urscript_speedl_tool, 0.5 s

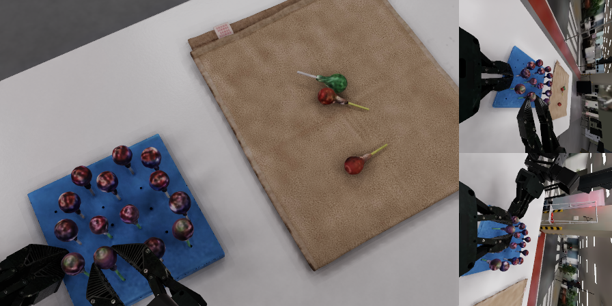R -142 664 158, -63 40 67, 71 -4 70, 25. L -215 718 176, 52 62 59, 73 3 -68, 0. Camera 745, 0 91 41, 100 0 0

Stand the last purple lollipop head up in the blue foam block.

speedl(in_tool([-0.020, 0.001, -0.022, 0.00, 0.00, 0.00]), a=5) # right
rq_move(255) # right
speedl(in_tool([-0.001, 0.000, 0.001, 0.01, -0.01, 0.00]), a=5) # left
rq_move(255) # left
